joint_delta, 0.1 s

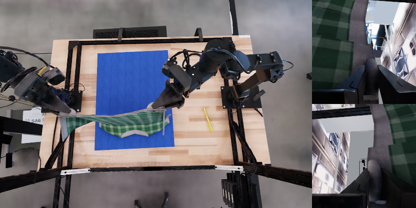R joints 13 89 108 -17 -24 94, -161 -28 541, -58 81 2, -6 -3 -100, 12. L joints -32 59 89 -30 0 -94, -170 208 540, -55 -83 1, 5 -3 100, 12. Camera -273 -29 1014, 24 0 -97, -2 -100 -1

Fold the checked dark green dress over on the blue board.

R500500500500500500488 L500500500500500500488
